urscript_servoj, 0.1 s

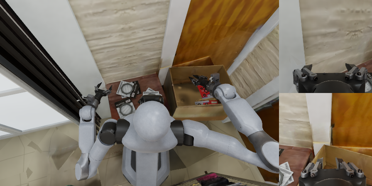R joints -17 -33 -14 129 105 -24 -15, 423 -315 260, 74 34 -58, 42 -91 1, 34. L joints 100 -62 -72 -135 -42 35 21, 415 324 155, 92 -27 -29, -27 -96 3, 90. Camera -176 34 1165, 45 2 -89, 2 -100 -2
servoj([-0.3036, -0.5814, -0.2417, 2.2594, 1.8261, -0.4141, -0.2660]) # right
rq_move(158) # right
servoj([1.7446, -1.0754, -1.2601, -2.3600, -0.7254, 0.6130, 0.3704]) # left
rq_move(0) # left

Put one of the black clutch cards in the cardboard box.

servoj([-0.3987, -0.5323, -0.1550, 2.2683, 1.7760, -0.4170, -0.2904]) # right
rq_move(159) # right
